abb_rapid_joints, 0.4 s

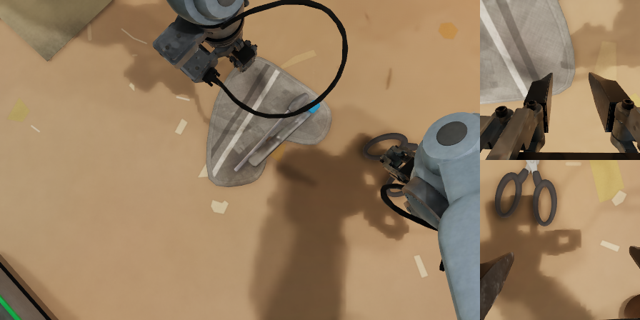R joints -3 47 -65 79 125 -30 46, 499 -238 129, 17 -1 -99, -6 -100 0, 101. L joints -6 -76 103 -60 33 -13 32, 501 113 38, 18 0 -98, 0 100 0, 33. Camera 194 -197 960, 20 20 -96, 70 -71 0
T_ROB_R: MoveAbsJ [-3.3,46.9,-65.4,79.0,124.9,-30.3,45.8], vmax, fine, tool0;
T_ROB_R: g_MoveTo 101.3;
T_ROB_L: MoveAbsJ [-6.4,-75.7,102.8,-59.9,32.7,-13.3,31.7], vmax, fine, tool0;
T_ROB_L: g_MoveTo 32.7;

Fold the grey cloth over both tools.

T_ROB_L: MoveAbsJ [-3.2,-75.9,99.7,-56.4,35.7,-15.0,31.7], vmax, fine, tool0;
T_ROB_L: g_MoveTo 32.8;
